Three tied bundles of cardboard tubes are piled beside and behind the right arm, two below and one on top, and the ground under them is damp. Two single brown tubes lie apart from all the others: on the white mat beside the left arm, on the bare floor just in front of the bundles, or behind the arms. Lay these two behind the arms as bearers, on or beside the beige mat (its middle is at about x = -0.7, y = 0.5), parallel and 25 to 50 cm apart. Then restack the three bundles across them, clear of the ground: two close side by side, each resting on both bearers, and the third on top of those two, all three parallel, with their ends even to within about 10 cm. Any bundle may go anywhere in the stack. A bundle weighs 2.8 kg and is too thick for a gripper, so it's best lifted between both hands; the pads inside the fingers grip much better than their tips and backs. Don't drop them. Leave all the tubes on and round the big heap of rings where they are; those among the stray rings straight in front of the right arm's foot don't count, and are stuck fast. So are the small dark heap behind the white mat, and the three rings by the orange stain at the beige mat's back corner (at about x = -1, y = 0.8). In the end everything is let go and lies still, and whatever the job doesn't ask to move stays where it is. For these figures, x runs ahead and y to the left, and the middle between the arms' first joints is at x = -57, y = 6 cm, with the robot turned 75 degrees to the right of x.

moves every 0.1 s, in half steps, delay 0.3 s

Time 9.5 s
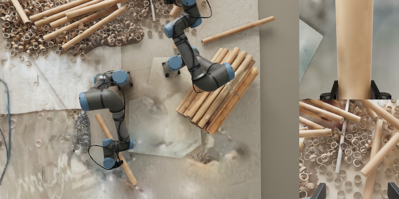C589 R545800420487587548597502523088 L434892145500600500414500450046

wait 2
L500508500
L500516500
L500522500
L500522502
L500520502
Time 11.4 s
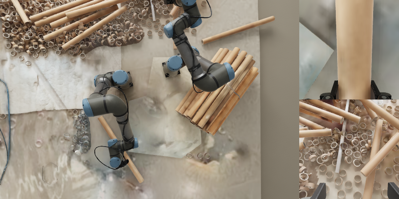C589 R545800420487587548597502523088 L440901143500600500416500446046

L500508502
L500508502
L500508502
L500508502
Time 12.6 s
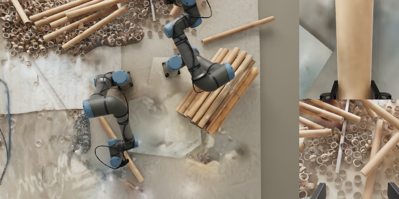C589 R545800420487587548597502523088 L440904143500600500416500446046

L500502502500500500522
L500502502500500500522
L500500502500500500522
L500500500500500500517
hold
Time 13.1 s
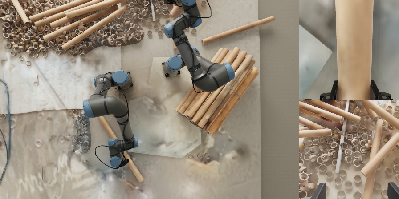C589 R545800420487587548597502523088 L440905144500600500416500446049

hold
hold
hold
hold
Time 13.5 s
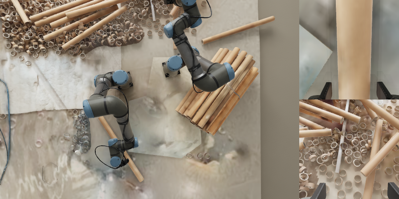C589 R545800420487587548597502523088 L440905144500600500416500446068

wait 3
L500490500
L500480500
L500458500
L500444498
L500420498
L500404498
L500430500
L500468500
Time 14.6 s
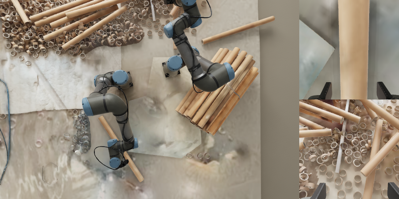C589 R545800420487587548597502523088 L440897144500600500416500446068

hold
hold
R504502504500502500500
R516504520496508500500
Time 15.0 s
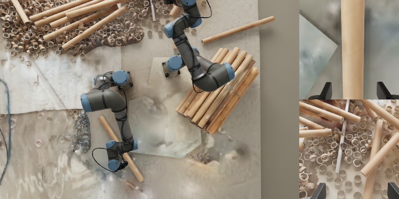C589 R545800421487587548597502523088 L440887144500600500416500446068

R537510541494518499500
R561518562490528499500
R586528578488536499500
R614538592484544501500
R644552599482552500500
R678570598480558502500
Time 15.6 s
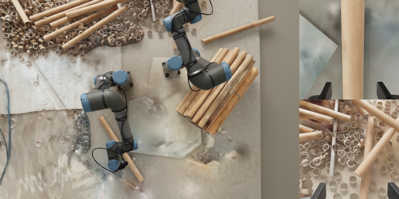C589 R552803428493589546599502511088 L440887144500600500416500446068

R713588587478560504500
R745604570479562508500
R769620542479564510500
R786638509479566510500
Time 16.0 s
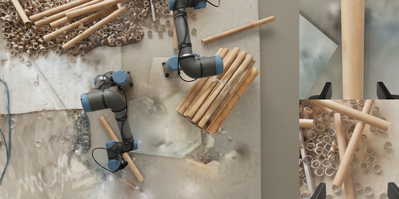C589 R580813446506594535597502477088 L440887144500600500416500446068

R687592494487542507500
R687598472489542507500
R710616444489546511500
R685606446489542509500
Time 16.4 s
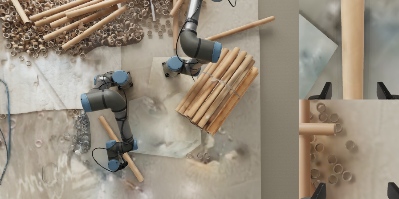C589 R628835452511598518581502441088 L440887144500600500416500446068

R669604429491538509500
R675614407491540509500
R654602415491534509500
R626594413493530509500
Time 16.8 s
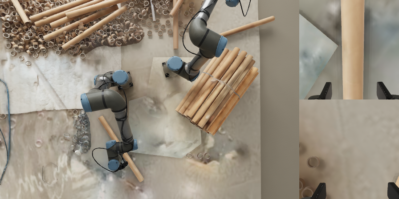C589 R661853444509599510563502423088 L440887144500600500416500446068

R619594402495530510500
R644618372493538511500
R599588400495528508500
R560554437497516506500
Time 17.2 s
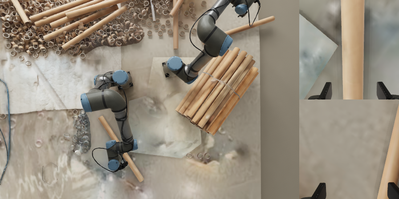C589 R688872428505600503545501411088 L440887144500600500416500446068

R525524472500506502500
R507506495
hold
hold
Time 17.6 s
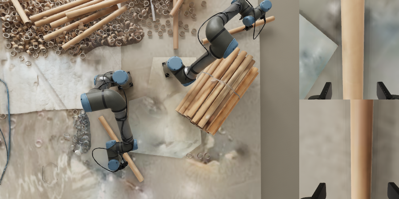C589 R705886411500600500530500405088 L440887144500600500416500446068

hold
R500512496
R503524492
R503530490
R503530488
R503530488
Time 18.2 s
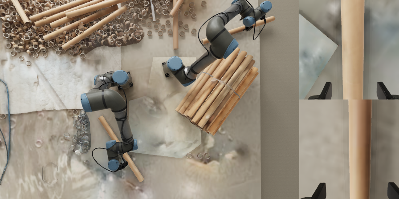C589 R705888411500600500530500405088 L440887144500600500416500446068

R505532486
R503532490
R501534494
R500536498
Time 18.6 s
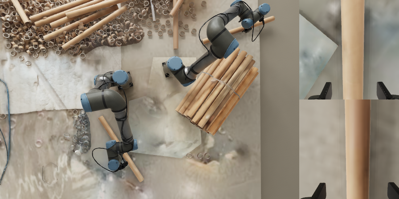C589 R706893409500600500530500405088 L440887144500600500416500446068

R500534498
R500534498
R500534498
R500532498
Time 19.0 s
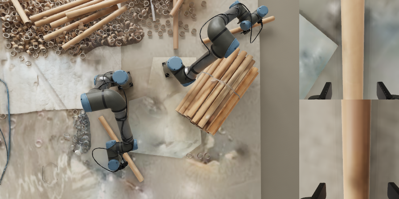C589 R706899409500600500530500405088 L440887144500600500416500446068

R500528498
R500520498
R500514498
R500508498500500500460
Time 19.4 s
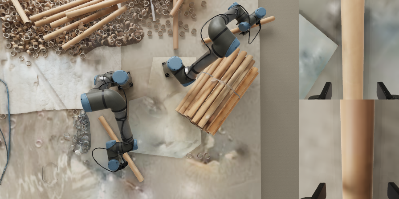C589 R706904409500600500530500405088 L440887144500600500416500446068

R500506498500500500460
R500504498500500500460
R500502498498500500460
R500502498498500500460
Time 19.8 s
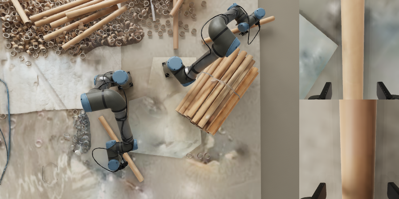C589 R706906409500600500530500405079 L440887144500600500416500446068

R500502500500500502460
R500502500500500502460
R500502500500500500460
R500502500500500500460
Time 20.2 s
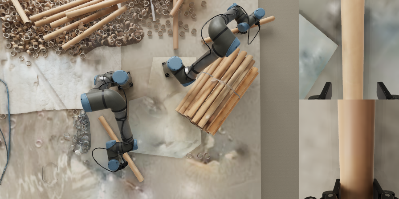C589 R706906408500600500530499405046 L440887144500600500416500446068

hold
hold
hold
hold
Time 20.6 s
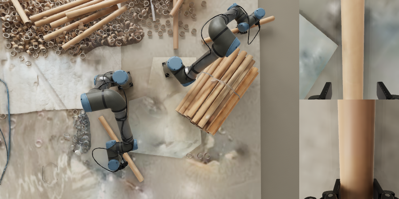C589 R706906408500600500530500405046 L440887144500600500416500446068

R500494500
R500488500
R500472500
R502458502
R504432502
R504414502
R504394502
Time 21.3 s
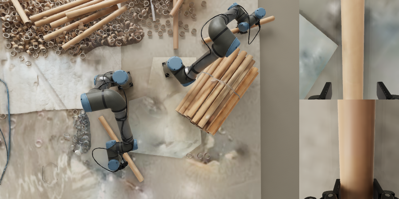C589 R706904408499600499530500405046 L440887144500600500416500446068

R502386502
R502382502
R502382502
R502384502
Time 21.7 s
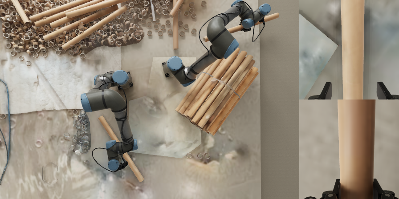C589 R706889408499600499530500405046 L440887144500600500416500446068

R502384500
R502384500
R502384500
R502384500
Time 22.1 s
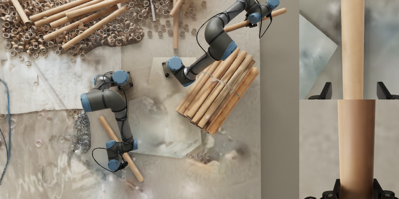C589 R706869408499600499530500405046 L440887144500600500416500446068

R500382500
R500382500
R500382500
R502426500
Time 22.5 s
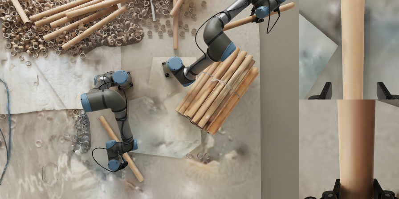C589 R706849408499600499530500405046 L440887144500600500416500446068

R502468500
hold
hold
hold
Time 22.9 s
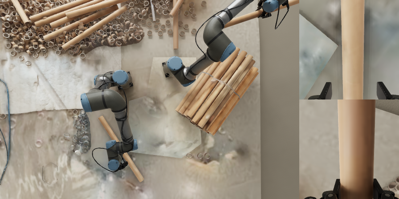C589 R706831409500600500530500405046 L440887144500600500416500446068

R505498488
R516494453500504500490
R533486400500510500490
R544478343500516500490
R548472293500520498490
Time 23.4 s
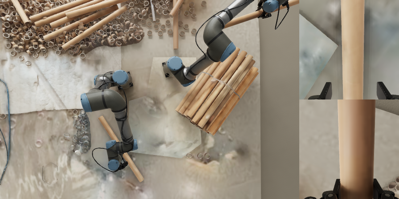C589 R707831407500600500530500405046 L440887144500600500416500446068

R542468251500524498490
R527462213500528498490
R504460185500530500490
R492474295500520500490
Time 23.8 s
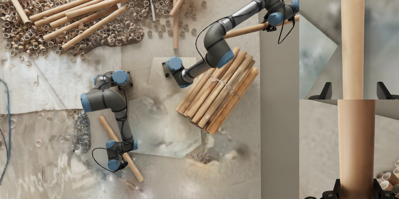C589 R715828377500600500520500402046 L440887144500600500416500446068

R471474285500520500490
R444470250500524500490
R447472277500522500490
R424472289500522500490
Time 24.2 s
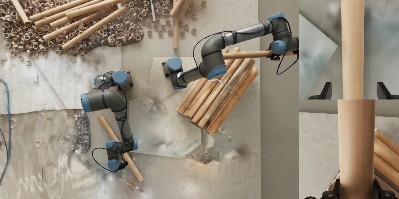C589 R716823330500600500504500400046 L440887144500600500416500446068

R392472268500526500490
R402474293500524498490
R386474315500522498490
R354474308500524498490
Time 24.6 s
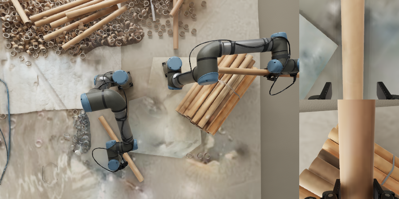C589 R705818289499600500490500401046 L440887144500600500416500446068

R368478330500522500490
R364480360500522500490
R342480362500522500490
R284474328500530500490
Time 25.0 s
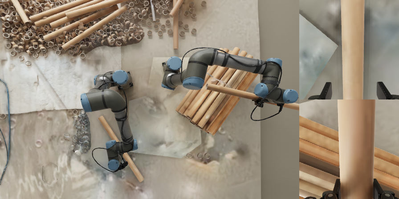C589 R681814250500600500473500404046 L440887144500600500416500446068

R301476368498526500490
R322480398500524500490
R350484429500518500490
R388488452500514500490
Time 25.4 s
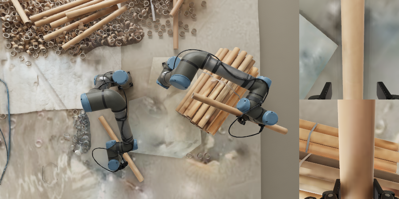C589 R651810223500600500459500409046 L440887144500600500416500446068

R432492476498508500490
R469494489
R492498499
hold
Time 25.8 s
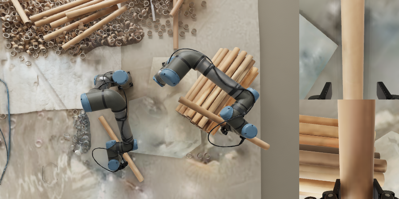C589 R626808210500600500449500414046 L440887144500600500416500446068

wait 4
R491510489
R464544455500506500490
R420592411502514500490
R367644374502522500490
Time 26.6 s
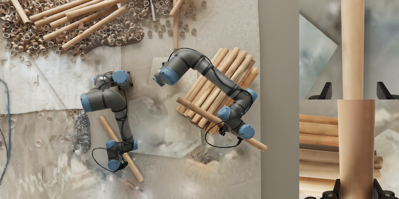C589 R623808210500600499448499414046 L440887144500600500416500446068

R313680363502526500490
R363626412500518500490
R334638427500520500490
R289666439500522500490
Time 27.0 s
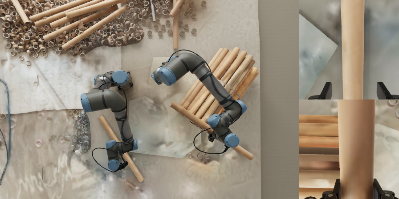C589 R606826193500600500440500420046 L440887144500600500416500446068

R310646451502520502490
R307640481502520500490
R285652507500522500490
R306634513502520500490
